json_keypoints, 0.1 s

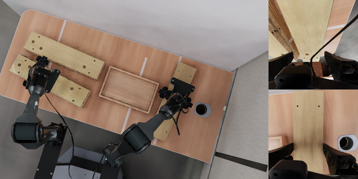R 352 -328 44, 24 -1 -97, -10 -99 -1, 91. L 233 322 102, 5 45 -89, -99 12 0, 99. Camera 137 -197 1521, 12 4 -99, 33 -94 0
{"right": {"points": [323.7, -326.9, 160.8, 358.0, -273.0, 45.0, 346.8, -383.8, 43.6]}, "left": {"points": [226.8, 267.9, 208.6, 174.1, 329.8, 102.1, 292.2, 315.0, 101.6]}}

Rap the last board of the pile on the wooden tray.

{"right": {"points": [323.6, -327.2, 164.1, 356.1, -294.3, 47.9, 348.8, -364.8, 47.5]}, "left": {"points": [227.3, 268.0, 211.6, 173.6, 329.5, 105.2, 292.5, 315.1, 104.3]}}
